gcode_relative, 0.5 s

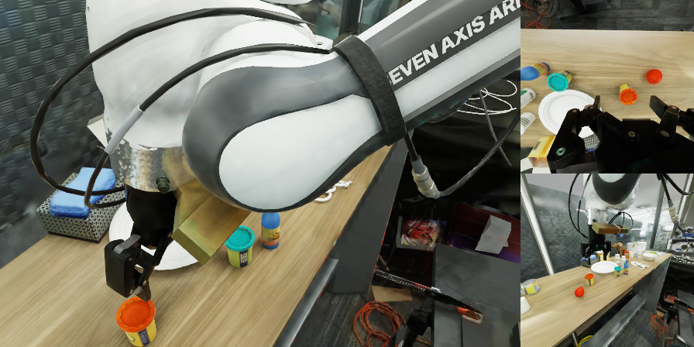R 575 219 141, 10 2 -100, 14 99 3, 83. Camera 357 454 531, 30 -72 -62, -92 -39 0

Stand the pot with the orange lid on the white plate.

G91 G1 X16.1 Y10.5 Z-4.5 A-1.2 B-1.6 C0.2 S83.2
